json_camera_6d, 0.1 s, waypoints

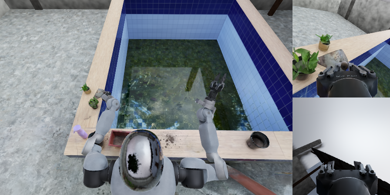R 500 -154 1010, 36 -92 -16, 14 22 -96, 58. L -397 -46 1435, -47 -34 82, 65 -76 6, 22. Camera 1330, -1 -56 -83
{"right": {"position": [0.500, -0.154, 1.010], "rotation": [-0.924, -0.321, -0.209, 0.140, 0.225, -0.964], "gripper": 0.058}, "left": {"position": [-0.397, -0.046, 1.435], "rotation": [-0.601, -0.557, -0.574, 0.649, -0.758, 0.055], "gripper": 0.022}}

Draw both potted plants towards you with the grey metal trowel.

{"right": {"position": [0.500, -0.153, 1.010], "rotation": [-0.924, -0.321, -0.208, 0.139, 0.223, -0.965], "gripper": 0.058}, "left": {"position": [-0.408, -0.062, 1.449], "rotation": [-0.589, -0.569, -0.575, 0.652, -0.754, 0.079], "gripper": 0.000}}
